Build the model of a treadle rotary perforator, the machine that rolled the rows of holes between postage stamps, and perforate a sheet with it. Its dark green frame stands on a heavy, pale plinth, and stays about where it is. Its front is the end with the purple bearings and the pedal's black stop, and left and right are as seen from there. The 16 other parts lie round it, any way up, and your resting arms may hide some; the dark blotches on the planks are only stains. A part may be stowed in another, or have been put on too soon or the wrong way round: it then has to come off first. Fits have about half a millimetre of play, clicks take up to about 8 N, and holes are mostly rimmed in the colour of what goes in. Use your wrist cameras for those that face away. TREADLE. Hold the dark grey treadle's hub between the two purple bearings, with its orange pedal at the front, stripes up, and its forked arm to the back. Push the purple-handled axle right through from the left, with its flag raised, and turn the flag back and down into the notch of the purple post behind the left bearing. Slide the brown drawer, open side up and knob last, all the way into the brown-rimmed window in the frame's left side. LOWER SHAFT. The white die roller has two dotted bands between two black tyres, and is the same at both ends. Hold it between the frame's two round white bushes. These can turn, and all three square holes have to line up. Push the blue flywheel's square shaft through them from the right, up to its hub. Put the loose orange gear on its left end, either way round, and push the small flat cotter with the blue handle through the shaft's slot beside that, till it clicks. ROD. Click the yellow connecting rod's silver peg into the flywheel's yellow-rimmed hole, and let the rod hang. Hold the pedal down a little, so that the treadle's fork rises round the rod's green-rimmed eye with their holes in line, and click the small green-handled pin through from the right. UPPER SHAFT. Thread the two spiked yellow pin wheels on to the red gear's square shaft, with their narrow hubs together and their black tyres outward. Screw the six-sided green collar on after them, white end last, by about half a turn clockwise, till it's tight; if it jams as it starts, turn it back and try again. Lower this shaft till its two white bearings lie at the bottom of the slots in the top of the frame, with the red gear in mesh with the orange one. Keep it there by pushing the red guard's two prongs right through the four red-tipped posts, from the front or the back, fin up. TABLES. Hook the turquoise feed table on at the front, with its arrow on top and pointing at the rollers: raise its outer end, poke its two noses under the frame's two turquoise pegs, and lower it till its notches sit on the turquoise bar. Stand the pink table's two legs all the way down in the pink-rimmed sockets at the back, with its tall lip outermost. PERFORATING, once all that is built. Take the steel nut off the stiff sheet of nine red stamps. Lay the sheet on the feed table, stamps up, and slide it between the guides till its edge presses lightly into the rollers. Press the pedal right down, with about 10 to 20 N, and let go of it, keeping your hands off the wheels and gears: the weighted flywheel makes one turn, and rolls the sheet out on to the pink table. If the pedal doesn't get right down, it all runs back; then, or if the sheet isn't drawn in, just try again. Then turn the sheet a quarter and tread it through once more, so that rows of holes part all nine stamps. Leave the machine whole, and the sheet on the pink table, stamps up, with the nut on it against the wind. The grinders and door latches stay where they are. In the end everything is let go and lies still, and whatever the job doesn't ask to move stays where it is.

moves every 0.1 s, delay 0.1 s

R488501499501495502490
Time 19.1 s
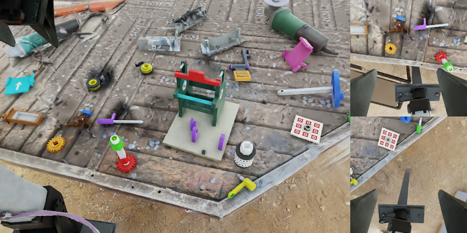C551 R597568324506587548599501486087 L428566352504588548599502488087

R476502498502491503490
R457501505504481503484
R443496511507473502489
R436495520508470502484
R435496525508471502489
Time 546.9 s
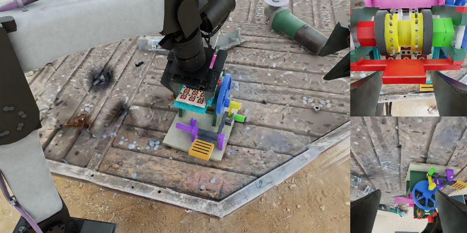C551 R577601358474596505478499402078 L503607349514592537593502462069

hold
L499499499500500500504
hold
L499499499500500500490
hold
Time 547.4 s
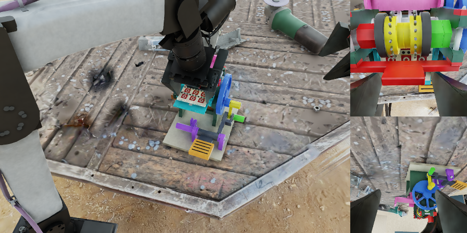C551 R577601358474596505478499402078 L504607349514592538593501462069

hold
L499499499500500500518
L500499499500500500518
L500499499500500500513
hold
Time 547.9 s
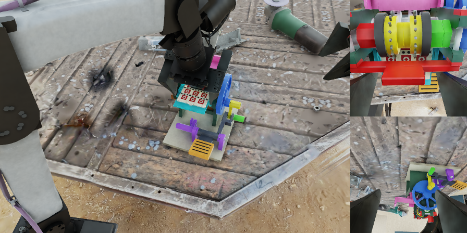C551 R577601358474596505478499402078 L504607349514592538593501462085

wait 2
L497489496501500499500
L494479493
L496470486502503499480
L502462482503507497480
L506468479501515501462
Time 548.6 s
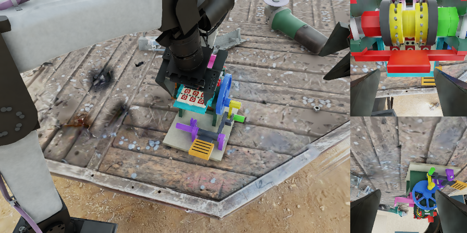C551 R577601358474596505478499402078 L502604347512593535592503462072

L509479475498522506473
L512484478498527507460
L515488482499530506473
L514510480498533508472
L511530474496534511486
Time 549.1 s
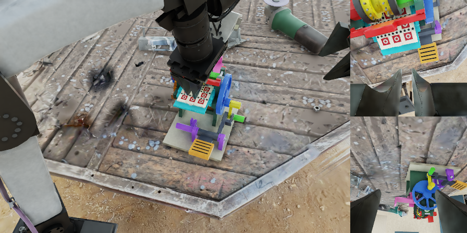C551 R577601358474596505478499402078 L504594339516594531579507439009

L510546471495534512500
L507556470494533513500
L505558472494531512500
L503557473494529511500
L501547478495523509500
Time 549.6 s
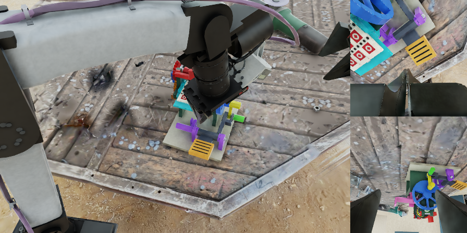C551 R577601358474596505478499402078 L509609329516596522548512413000

L499538482495518508500
L498525487496511505500
L497517491497507504500
L497513492497504503500
L497512492498503503500
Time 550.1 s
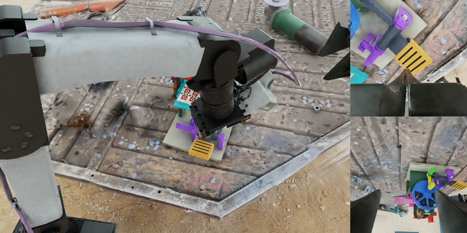C551 R577601358474596505478499402078 L510617326515597517532512406000

L497512492497503503500
L497512492497503503500
L498509494498502502500
L499507496
L500504498
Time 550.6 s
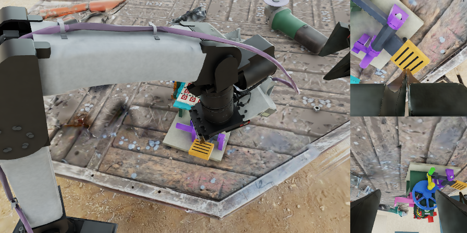C551 R577601358474596505478499402078 L509619324513598515530511405000

hold
hold
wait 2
L500502500
L500505500
L499511499499500501500
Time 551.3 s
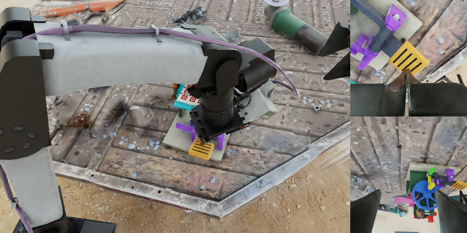C551 R577601358474596505478499402078 L509620324513598515529511405000

L498517498
L496522496498498503500
L494524493497497504500
L492529492496497505500
L490535491495497506500
